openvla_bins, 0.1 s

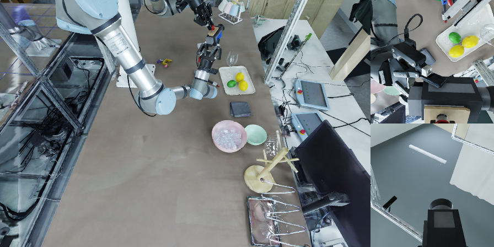R 152 -446 1017, 30 -93 -21, -82 -36 44, 51. L 128 -489 961, 59 60 54, 50 -80 34, 20. Camera 1009, 0 -58 -82

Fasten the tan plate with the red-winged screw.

128 128 128 128 128 128 32 128 128 128 128 128 128 97
